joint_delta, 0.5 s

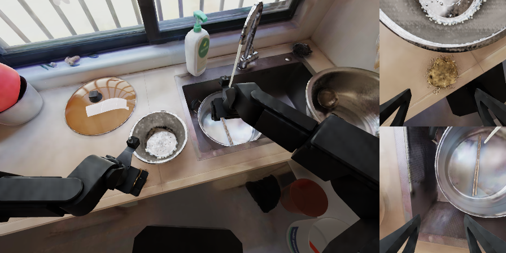R joints -94 28 98 -76 -110 -30 65, 577 -123 280, 17 23 -96, 26 -95 -18, 59. L joints 98 -44 -98 131 106 66 -66, 351 163 281, 16 -5 -99, -35 -94 0, 87. Camera 247 -35 811, 47 4 -88, 4 -100 -2

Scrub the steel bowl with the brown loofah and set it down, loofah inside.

R524500409390479400429501 L500500500500500500500501
